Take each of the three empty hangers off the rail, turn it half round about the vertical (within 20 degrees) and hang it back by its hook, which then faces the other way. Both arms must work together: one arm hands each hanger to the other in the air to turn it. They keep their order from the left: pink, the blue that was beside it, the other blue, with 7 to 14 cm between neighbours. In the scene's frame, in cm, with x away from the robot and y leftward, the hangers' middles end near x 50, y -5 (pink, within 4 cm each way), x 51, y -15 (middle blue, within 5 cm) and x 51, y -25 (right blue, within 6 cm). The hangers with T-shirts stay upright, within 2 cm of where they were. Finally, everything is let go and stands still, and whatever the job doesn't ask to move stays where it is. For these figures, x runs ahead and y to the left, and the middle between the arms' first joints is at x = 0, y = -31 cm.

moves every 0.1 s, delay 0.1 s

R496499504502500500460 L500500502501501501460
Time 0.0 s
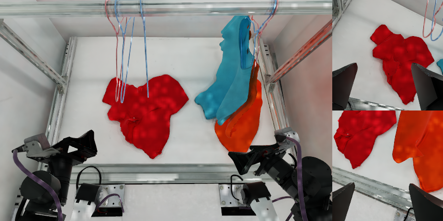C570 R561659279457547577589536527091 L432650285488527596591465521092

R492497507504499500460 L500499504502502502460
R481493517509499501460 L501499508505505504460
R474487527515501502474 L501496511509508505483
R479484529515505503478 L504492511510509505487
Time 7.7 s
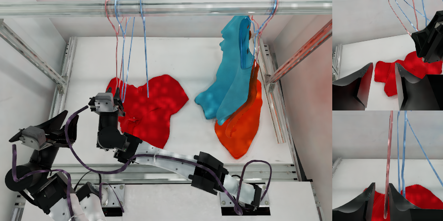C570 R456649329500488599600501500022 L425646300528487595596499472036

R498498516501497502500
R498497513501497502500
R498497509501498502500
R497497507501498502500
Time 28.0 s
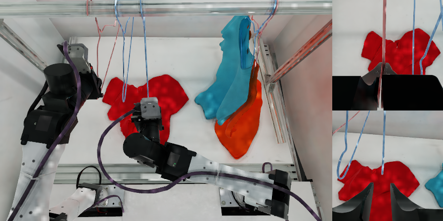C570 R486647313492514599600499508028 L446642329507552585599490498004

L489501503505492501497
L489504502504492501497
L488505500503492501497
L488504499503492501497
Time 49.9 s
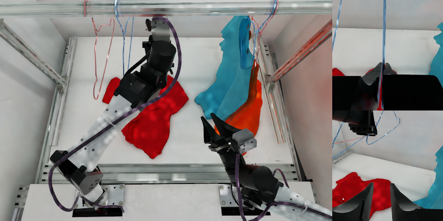C570 R531639300462478590592501540028 L497634357504529596600491499004

L490471478500496502497
L490482479500496502497
L491484472500496501497
L491482464502495499497
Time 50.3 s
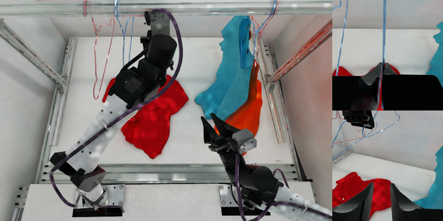C570 R531639300462478590592501540028 L497630353503532595600495498004

L488484458501495498497
L486487455500494496497
L484494461498493496497
L485502470496492496497
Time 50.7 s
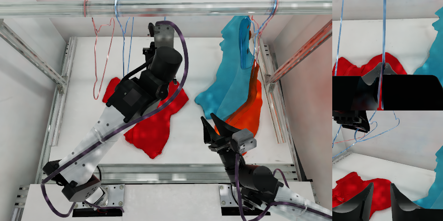C570 R531639300461478590592501540028 L497629340505537593600496496004

L487508479496492498497
L489510484497493498497
L488508486499493498497
L488502487501494497497
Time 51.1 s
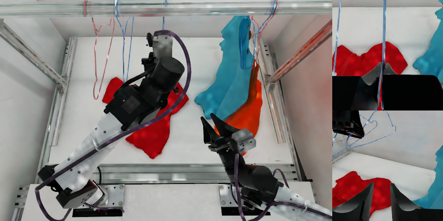C570 R531639300461479590592500540028 L497634336504544590600496498004

L488501488501494498497
L490499493501495498497
L491500495502495499497
L490502495501495499497
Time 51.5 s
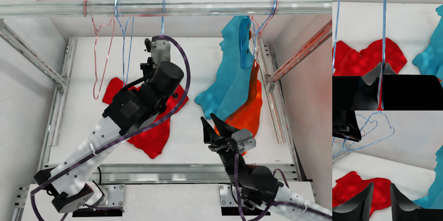C570 R531639300461479590592500540028 L496635333504545589600494499004

L490505494501495499497
L491505494501495499497
L492504495501495500497
L493502497502495500497
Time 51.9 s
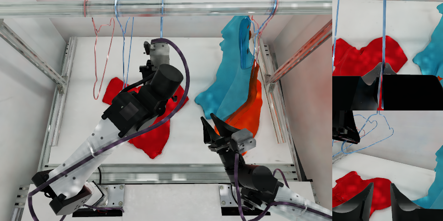C570 R531639300461479590592500540028 L496637331503546589600494499004

L492501498502495500497
L492501498502495500497
L492501498502495500497
L492501498502495500497
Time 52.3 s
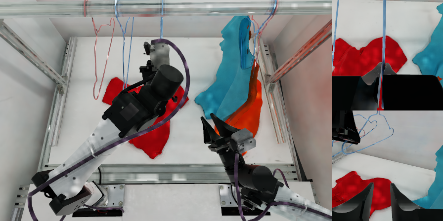C570 R531639300461479590592500540028 L496637331503546589600493500004

L492500497501496500497
L493500497501497500497
L494499497
L496500497
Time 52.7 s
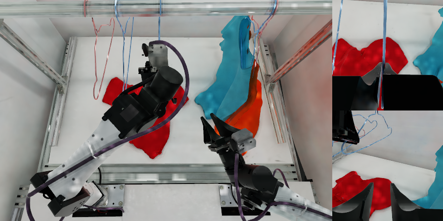C570 R531639300461479590592500540028 L495637331501544590600493503004

L498501498
hold
hold
L501502499
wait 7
L500501499499500501533
L500501499499500501533
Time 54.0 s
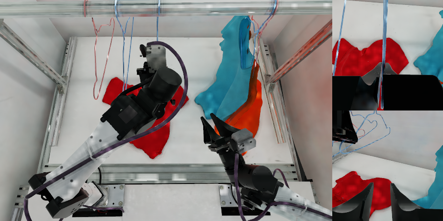C570 R531639300461479590592500540028 L494637331500544590600493504006

L501501500499500501528
L502494506502500497500
L503491509504499496500
L504490509504499495500
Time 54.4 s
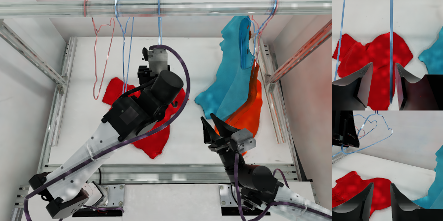C570 R531639300461479590592500540028 L493639328498548588600498503036

L505491508504500496500
L505486497506500496500
L504483487507500497500
L501478473509500498500
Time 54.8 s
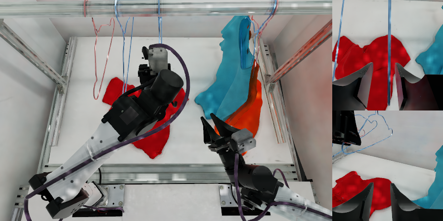C570 R531639300461479590592500540028 L494638329500545589600495503036

L496473462511499499500
L493473464511498499500
R495499501499500499500 L483472467511497499500
R489499503499501499500 L476476469510498500500
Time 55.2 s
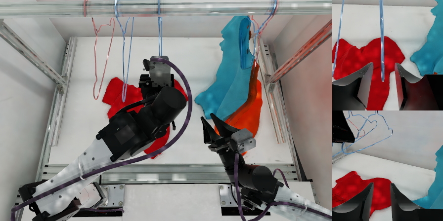C570 R531639300461479590592500540028 L496630318504536593600492499036

R485499504498502499500 L473481469509499502500
R477497506497504500500 L465485474507503502500
R472489508497507502500 L457488480506505503500
R469480509498508504500 L451494486504507504500
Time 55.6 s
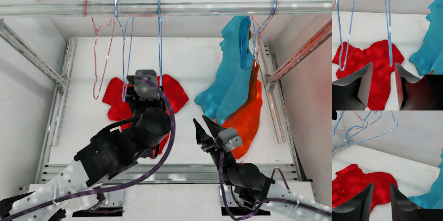C570 R523646301459487590591495541028 L488625309507529596599490496036

R479477508500508506500 L465497491502507504500
R479480509499509506500 L469503496500510504500
R478479508499511507500 L472512499498512505500
R468478510498511507500 L466521500496514507500
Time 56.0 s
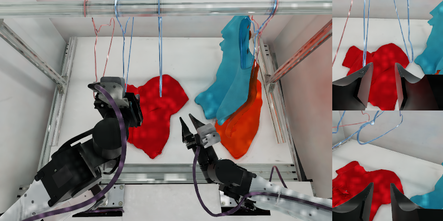C570 R513646303463490593593494536027 L474622307510526596599490492036

R474482508499509506500 L475516498497513506500
R476486508498510505500 L478513495498515505500
R474486508498511506500 L479517496497516505500
R469484508498511506500 L478523498496516506500
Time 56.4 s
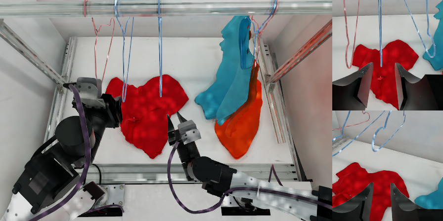C570 R503646305469493595595493530027 L461626306515528595599492487036

R464489508497511505500 L473524497496515506500
R464493509497511505500 L477523494496518506500
R470492508497510505500 L483522494496518505500
R468495508497511504500 L483524494496518505500
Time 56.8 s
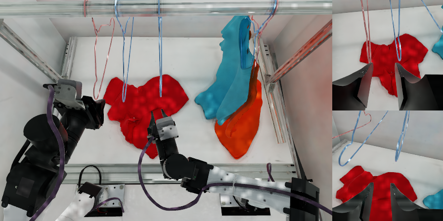C570 R489646307476495597597495524027 L447630307517530594599495484036

R467499507496511502500 L484529493495519505500
R469497507497511502500 L485529492495518505500
R467502506497510501500 L482529491495518504500
R471503505497510500500 L486527491496519503500
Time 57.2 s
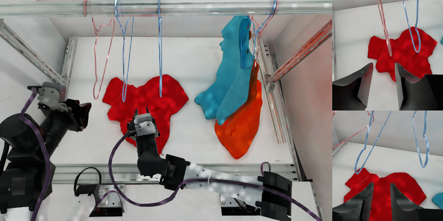C570 R479647308482497598598496518027 L438635306521534592598497479036

R472501506498510501500 L486526491496518502500
R476501505498509501500 L489525492496517502500
R483501504499508501500 L496522493497517501500
R488499503499507501500 L499521494497515500500
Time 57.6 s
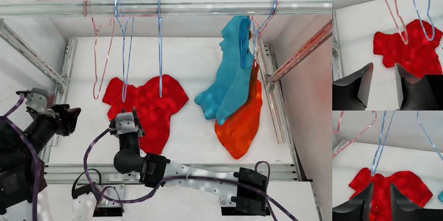C570 R468650310488499599599496512027 L429640304527536590596501471036

R491497502499506501500 L500520495497513499500
R492496502499506501500 L501517495497511498500
R493496502499505501500 L501515494498509498500
R494497502499505501500 L502514494498508498500
